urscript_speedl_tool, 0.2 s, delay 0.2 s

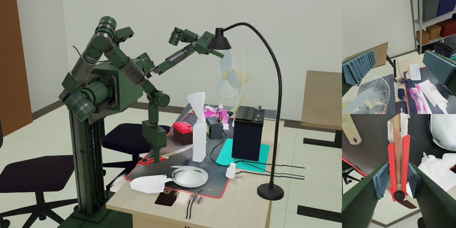R -71 742 1477, 1 100 -1, 45 -1 -89, 29. L 292 393 2078, 88 37 -29, -42 31 -85, 86. Camera 802, 0 34 94, 100 0 0

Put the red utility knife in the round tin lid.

speedl(in_tool([0.229, 0.187, 0.037, 0.00, 0.01, 1.00]), a=5) # right
rq_move(219) # right
speedl(in_tool([0.000, 0.000, 0.000, 0.00, 0.00, 0.00]), a=5) # left
rq_move(0) # left
